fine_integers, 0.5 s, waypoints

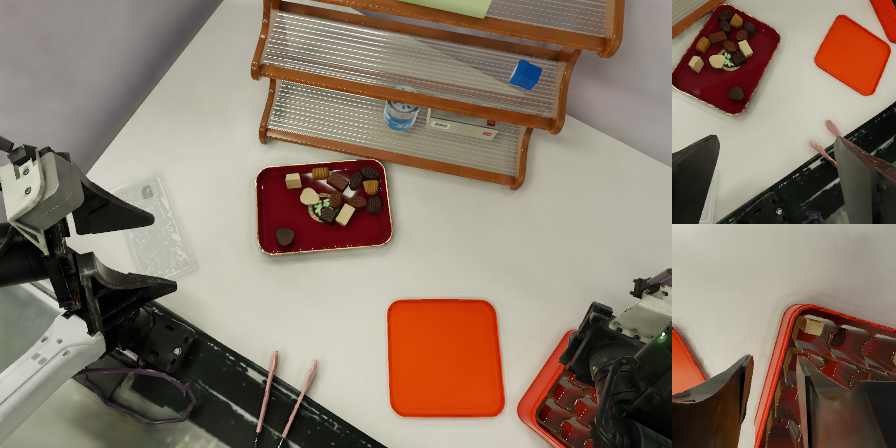R 337 -312 122, 66 -4 -75, 10 -98 14, 31. L 135 213 319, 70 -56 -44, -50 -83 24, 86. Camera 150 -2 761, 23 14 -96, 51 -86 0
33731,-31227,12225,28433,2223,10562,3140,13465,21280,31876,22775,-4588,12917,8620

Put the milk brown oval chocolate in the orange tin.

35348,-11218,12172,29636,6063,10145,3038,13465,21278,31874,22773,-4613,12911,8620
